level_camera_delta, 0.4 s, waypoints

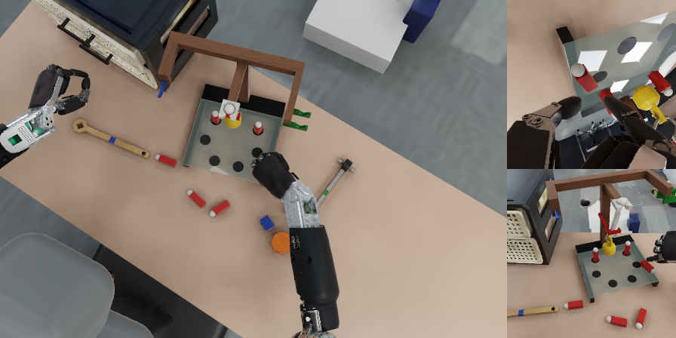R 47 1024 252, -15 74 66, -89 -39 25, 24, tips 23 26 159, 9 59 150, -2 34 79, -16 33 80, -26 24 71. L -369 1002 449, 46 58 67, -28 -63 73, 0, tips -24 40 155, -10 48 144, 2 34 81, 17 32 80, 27 23 72. Camera 1097, 1 97 23, 100 -1 0

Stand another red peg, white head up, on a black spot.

R499504481521468456507t500501500i500499500 L500500500500500500499t500500500i500500500
